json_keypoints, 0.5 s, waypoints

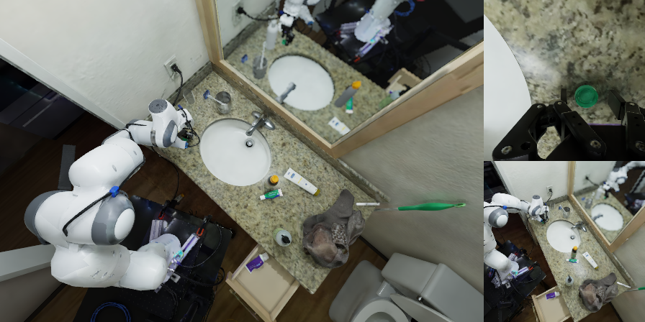R -122 561 15, 0 0 -100, -99 -14 0, 58. Camera 293 329 1001, -8 22 -97, 94 34 0
{"arm": {"points": [-121.5, 560.7, 135.2, -83.0, 566.1, 15.2, -160.0, 555.1, 15.2]}}

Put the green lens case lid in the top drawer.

{"arm": {"points": [-120.9, 562.0, 130.9, -102.5, 564.5, 10.9, -139.4, 559.3, 10.9]}}
